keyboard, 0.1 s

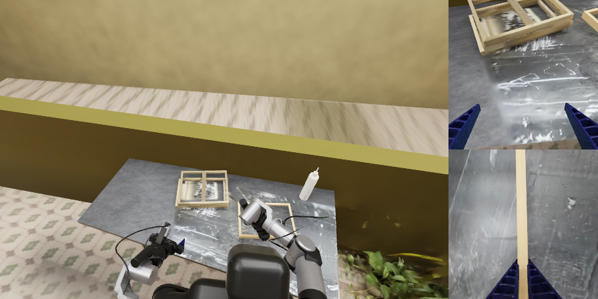R 274 1197 529, 46 89 -1, -1 -1 -100, 11. L -212 1091 479, 29 56 77, 93 1 -36, 103. Camera 1245, 2 71 70, 100 -3 0

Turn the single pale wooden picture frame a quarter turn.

R> a4 f3 s1 e1 x11
